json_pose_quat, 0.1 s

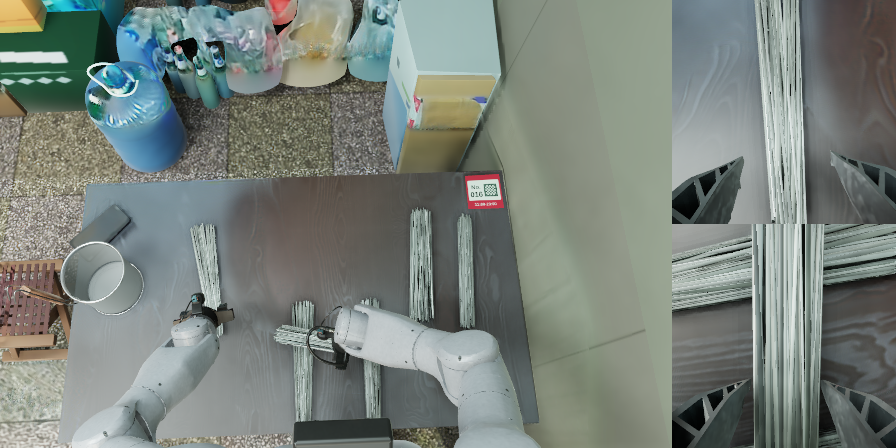R 293 -12 51, 4 15 -99, 97 -22 1, 48. L 385 316 81, 49 8 -87, 16 -99 0, 60. Camera 65 9 1571, 34 -1 -94, -4 -100 0
{"right": {"position": [0.293, -0.012, 0.051], "rotation": [0.046, -0.779, -0.621, -0.064], "gripper": 0.048}, "left": {"position": [0.385, 0.316, 0.081], "rotation": [0.020, -0.963, -0.079, -0.258], "gripper": 0.060}}

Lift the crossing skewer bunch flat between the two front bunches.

{"right": {"position": [0.287, -0.010, 0.053], "rotation": [0.050, -0.825, -0.558, -0.071], "gripper": 0.004}, "left": {"gripper": 0.061}}
